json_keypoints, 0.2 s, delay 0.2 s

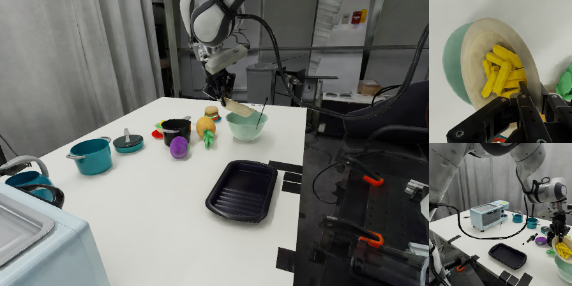R 628 -175 171, -14 -29 -95, 39 86 -32, 14. Camera 184 506 416, 53 -72 -45, -82 -58 -3
{"arm": {"points": [645.4, -140.2, 285.1, 621.8, -189.3, 176.8, 635.0, -159.8, 165.9]}}

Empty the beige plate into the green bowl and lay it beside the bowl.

{"arm": {"points": [649.1, -144.9, 281.6, 626.8, -193.0, 172.6, 639.6, -164.2, 162.4]}}
